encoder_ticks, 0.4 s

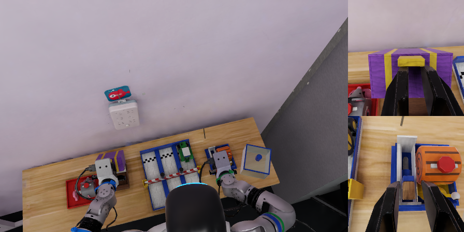R joints -28 -50 61 -1 70 12 -36, 301 -142 56, 71 8 -70, 21 -97 9, 25. L joints 0 56 -17 -14 -67 16 27, 293 263 136, 82 11 -56, 14 -99 0, 13. Camera -32 31 1159, 44 -1 -90, -5 -100 -1
1731,1476,2738,2039,2846,2185,1633,25,2045,2681,1857,1894,1281,2225,2353,13

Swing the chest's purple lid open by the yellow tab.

1731,1476,2738,2039,2846,2185,1633,26,1964,2695,1866,1940,1228,2295,2352,12
